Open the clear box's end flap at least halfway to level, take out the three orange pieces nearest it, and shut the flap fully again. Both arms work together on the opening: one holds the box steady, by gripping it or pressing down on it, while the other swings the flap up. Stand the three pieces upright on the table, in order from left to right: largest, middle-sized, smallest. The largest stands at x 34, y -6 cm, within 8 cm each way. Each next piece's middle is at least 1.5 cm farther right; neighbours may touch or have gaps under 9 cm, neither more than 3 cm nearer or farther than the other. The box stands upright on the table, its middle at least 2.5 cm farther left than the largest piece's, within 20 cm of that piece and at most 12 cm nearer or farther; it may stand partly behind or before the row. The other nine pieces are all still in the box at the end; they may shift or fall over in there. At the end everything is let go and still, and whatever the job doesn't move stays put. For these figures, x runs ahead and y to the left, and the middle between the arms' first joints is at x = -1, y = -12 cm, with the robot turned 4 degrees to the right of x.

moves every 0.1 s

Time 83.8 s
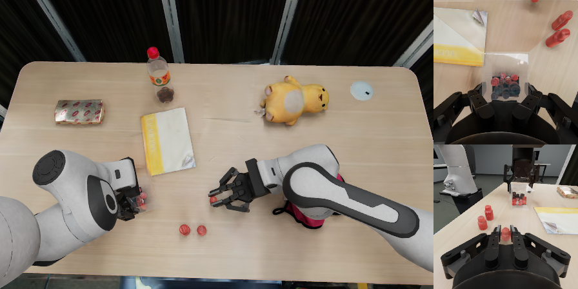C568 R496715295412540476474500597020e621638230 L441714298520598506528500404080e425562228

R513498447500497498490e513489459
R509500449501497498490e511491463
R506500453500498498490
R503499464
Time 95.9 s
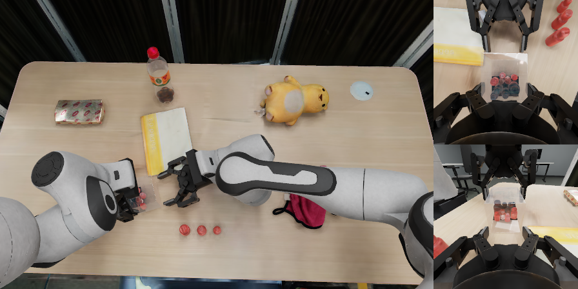C568 R458721303412541474472501596072e598643262 L441714297520598506528500404085e425562227

R546470513501500500512 L500492501
R549466513 L501485502
R547463509 L501475502
R543461505500499497500 L500465501
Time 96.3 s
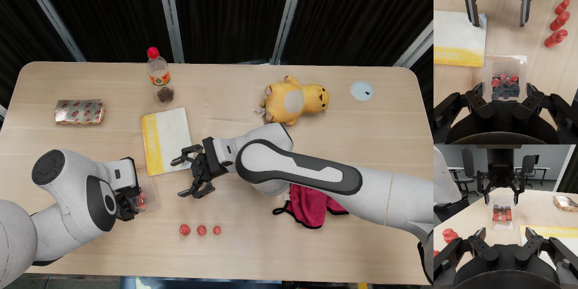C568 R469710309411537475473499596085e606640254 L442712298520598506526500403085e424562225

R538459500500499496500 L496456499
R534458497500499495500 L492451497
R527471494499500494500e514470478 L488451495
R520485491498500494500e510477483 L487455493
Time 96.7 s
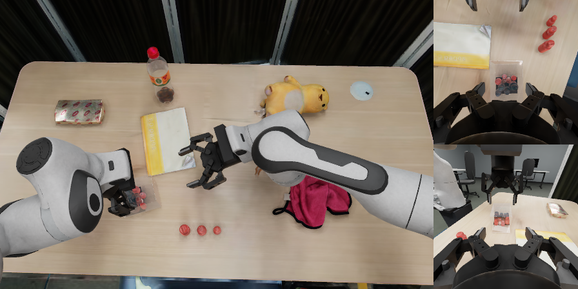C568 R476698312410537475472497596085e610635249 L442700299521598506526500403085e421560213

R515496489498500494500 L486462492
R511502488498500494500 L488474492500497502500
R511502489498500495500 L488479492499498502500
R511502491498500494500 L488483493499498502500
